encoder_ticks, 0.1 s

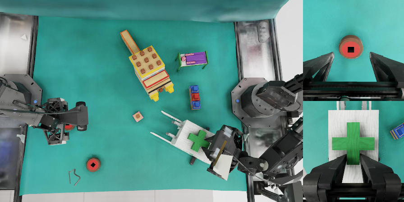R joints 55 -11 41 -34 61 100, -166 -229 139, 24 44 -87, 88 -47 0, 22. L joints -23 -13 54 -1 46 -29, -89 267 57, -1 -2 -100, -99 -11 2, 65. Camera -145 -12 826, 18 -5 -98, 0 -100 5
2671,1919,2514,1664,2743,3182,22,1783,1905,2666,2042,2575,1713,65

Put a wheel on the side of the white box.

2671,1920,2513,1664,2744,3182,0,1781,1912,2670,2041,2577,1712,65
